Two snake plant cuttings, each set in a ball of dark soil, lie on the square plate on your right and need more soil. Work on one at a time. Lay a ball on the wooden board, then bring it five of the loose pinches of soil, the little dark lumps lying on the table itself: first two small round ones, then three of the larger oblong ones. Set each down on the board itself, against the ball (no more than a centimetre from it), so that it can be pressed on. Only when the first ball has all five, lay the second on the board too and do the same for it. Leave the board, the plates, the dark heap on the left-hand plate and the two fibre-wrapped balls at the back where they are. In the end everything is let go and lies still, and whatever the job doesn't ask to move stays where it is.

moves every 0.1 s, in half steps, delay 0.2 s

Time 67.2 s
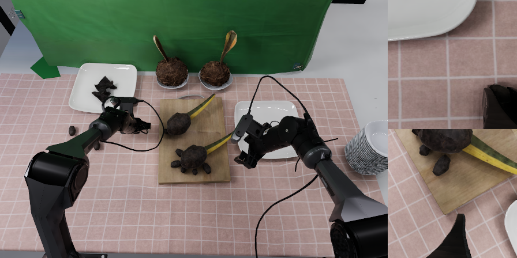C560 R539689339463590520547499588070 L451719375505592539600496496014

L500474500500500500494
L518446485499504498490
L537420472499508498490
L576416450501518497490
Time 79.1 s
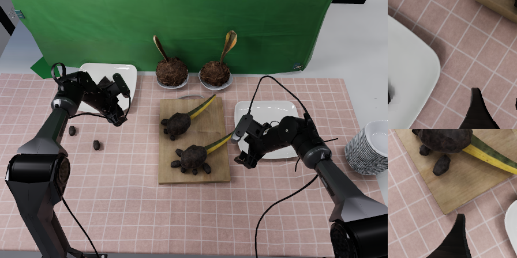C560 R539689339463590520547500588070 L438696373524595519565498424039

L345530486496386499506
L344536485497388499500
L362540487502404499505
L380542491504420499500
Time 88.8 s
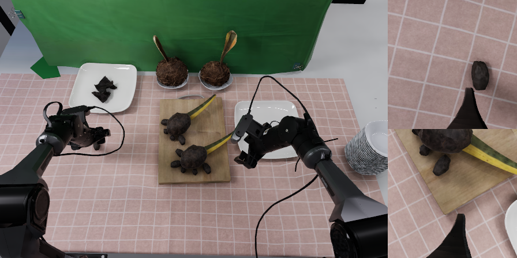C560 R539689339463590520547500588070 L421707354500596529597493522050

L501508502
L502508499
L502508499
L502508499
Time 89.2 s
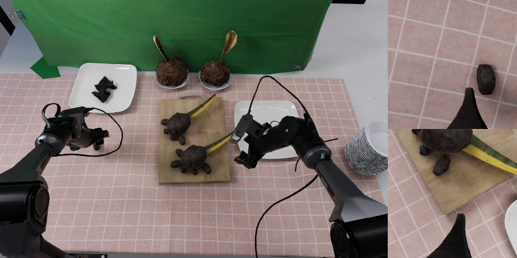C560 R539689339463590520547500588070 L420708355500595530597493521050

L502506499
hold
hold
hold
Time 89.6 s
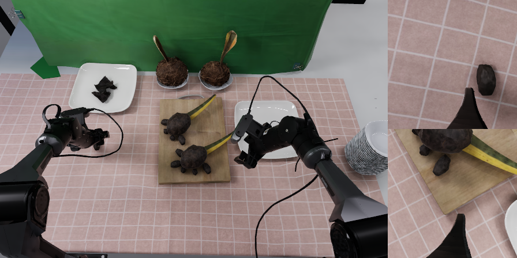C560 R539689339463590520547500588070 L420709355501595530597493521050

hold
hold
L501510504500494500488
L500522506500488500488
L499540509500482500494
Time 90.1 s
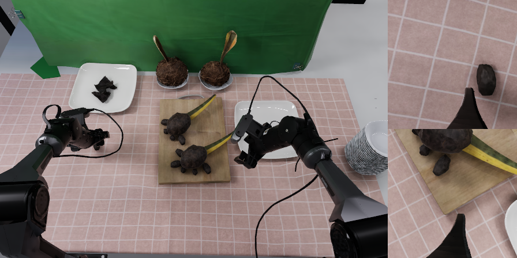C560 R539689339463590520547500588070 L420709355501595530597492522045

L498550511500480500500
L500542511500486500500
L501530508503494501500
L501514504
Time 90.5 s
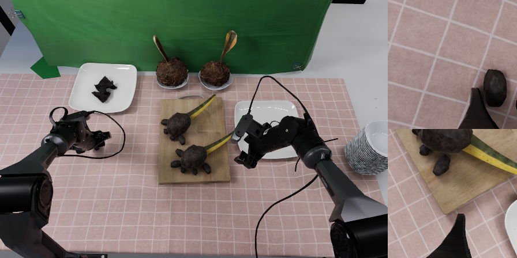C560 R539689339463590520547500588070 L420717356498595530594492533039

L501504504
hold
hold
hold
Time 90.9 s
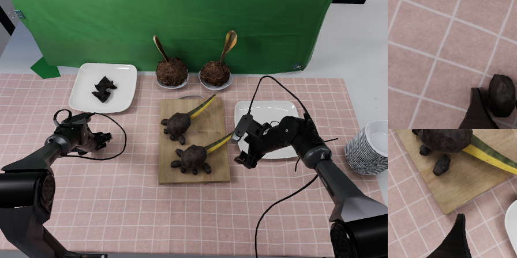C560 R539689339463590520547500588070 L420719356498595531594491533039

L503498501501502502470
L503498501500502500470
L503496501500500500485
L501496502500500500492
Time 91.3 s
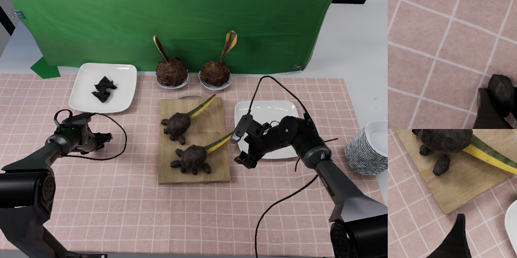C560 R539689339463590520547500588070 L420719356498595531594492533022

L502482499500500500491
L504466499500500500491
L537438489
L571416484499502498490
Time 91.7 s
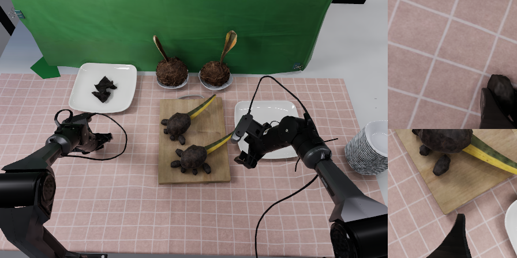C560 R539689339463590520547500588070 L420718356498595530594492533019

L612412476
L636418471499502496490
L651432472499498496490
L657442477499494496490
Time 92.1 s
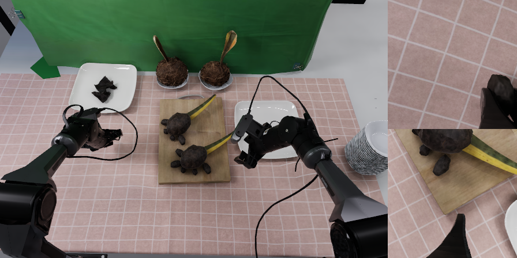C560 R539689339463590520547500588070 L437706353499596530595492530019

L660452484499490496490
L659462489499488496490
L660480497499484496490
L659490506499482498490
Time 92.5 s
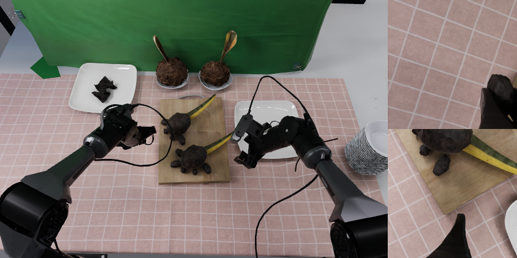C560 R539689339463590520547500588070 L465697351501595530594489532019

L654506522501478497490
L648518535502476499490
L615540551502472499490
L584554559502472499490
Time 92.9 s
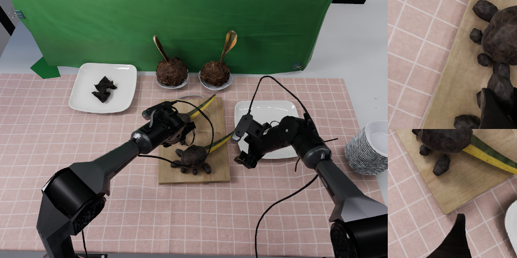C560 R539689339463590520547500588070 L494698355500595532590486541019

L534560556500474500490
L496558548501478502490
L478540533501484502490
L473522526503488501490
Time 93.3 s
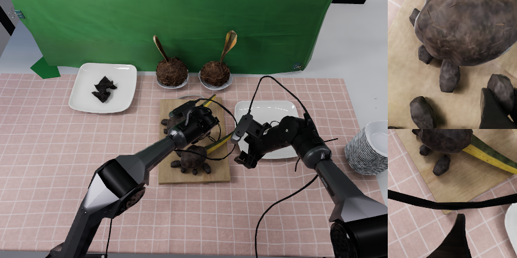C560 R539689339463590520547500588070 L505710363496595532584486552019

L483504519502494499490
L489500510
L491500505
L493500505
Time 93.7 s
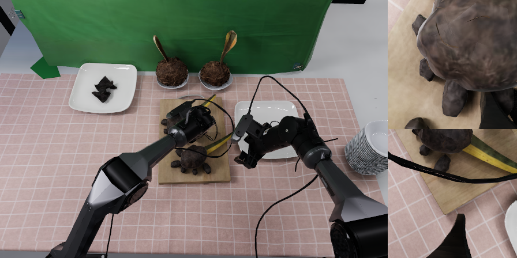C560 R539689339463590520547500588070 L502712366494594532582486555019

L491500505
L491500505
L493498505
L496500501
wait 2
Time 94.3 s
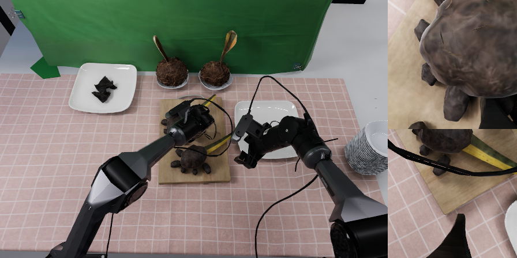C560 R539689339463590520547500588070 L502712366494594532582486556019

hold
L500498500500500500514
L499498498500500500513
L499496498500500500508
L501492497
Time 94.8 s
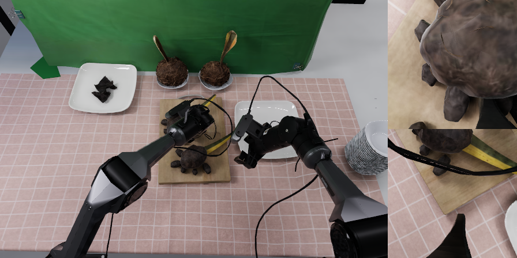C560 R539689339463590520547500588070 L502712366494594532582486556025

L504478494
L507466489502502499500
L512432475506506498500
L518400460508510497500
L505382428516522509517
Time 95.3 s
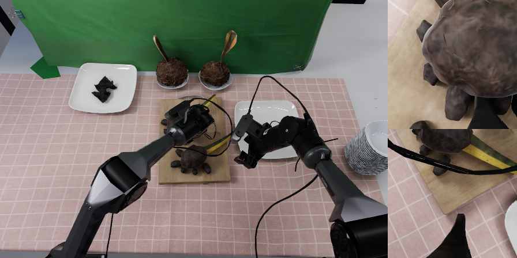C560 R539689339463590520547500588070 L502710366494594533582486556030

L485382403522530522517
L468396390528534532525
L461406389532534536518
L459428400530528530525
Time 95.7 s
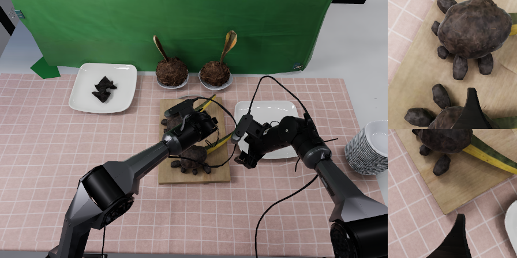C560 R539689339463590520547500588070 L501691352492590544590488541055

L461444412525522523518
L470466438515514514508
L478482457510508509500
L488490477506504504500
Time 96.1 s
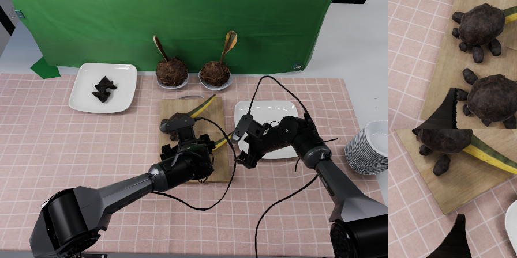C560 R539689339463590520547500588070 L495681337488581557597497525079

L492494488
L495492493
L498492494
L499490496
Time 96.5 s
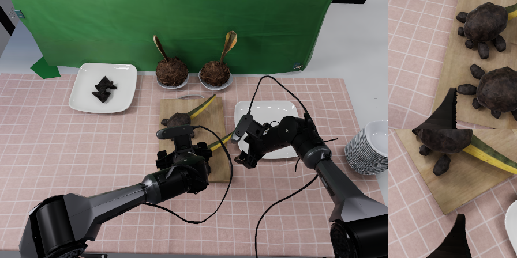C560 R539689339463590520547500588070 L494681335487580559597499523079

L499492496
L499494496
L499496498
hold
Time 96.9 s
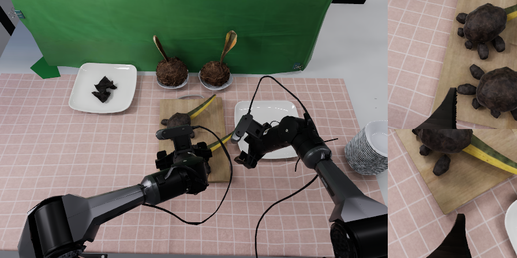C560 R539689339463590520547500588070 L494680335488580559597498523079

hold
hold
hold
hold
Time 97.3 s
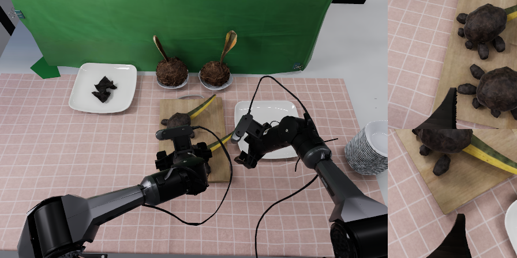C560 R539689339463590520547500588070 L493680334488580559597498523079

hold
hold
hold
hold
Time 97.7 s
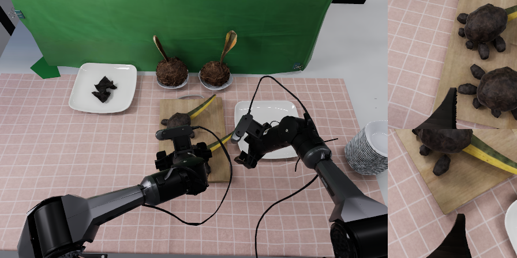C560 R539689339463590520547500588070 L493680334487580559597498523079

hold
hold
hold
hold
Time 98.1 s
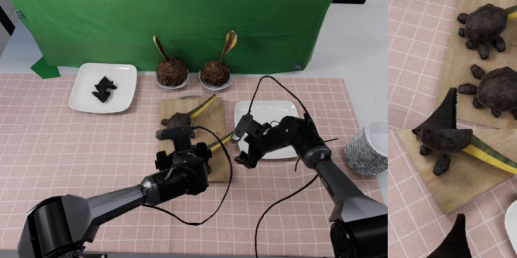C560 R539689339463590520547500588070 L493680334487580559597498523079

hold
hold
hold
hold
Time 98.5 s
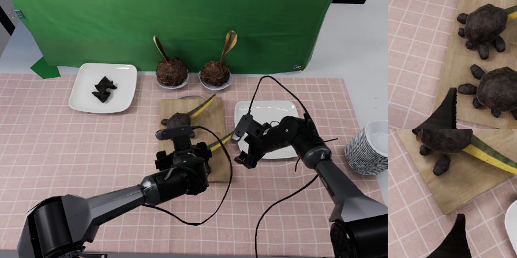C560 R539689339463590520547500588070 L493680334488579559597498523079

done
